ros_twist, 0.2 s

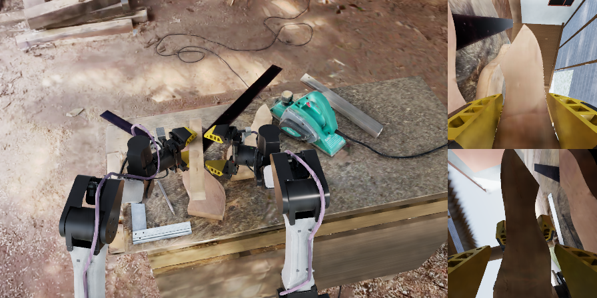R 442 -104 157, 43 90 -5, -23 5 -97, 94. L 482 -66 147, 47 -88 -9, 12 -4 99, 66. Camera -249 -9 1003, 62 -12 -77, -20 -98 0

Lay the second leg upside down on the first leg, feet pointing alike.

right_twist: {linear: {x: -0.031, y: -0.133, z: 0.031}, angular: {x: -0.14, y: 0.04, z: -0.37}}
right_gripper: {position: 0.094}
left_twist: {linear: {x: 0.011, y: 0.009, z: -0.021}, angular: {x: 0.48, y: -0.05, z: -0.01}}
left_gripper: {position: 0.025}
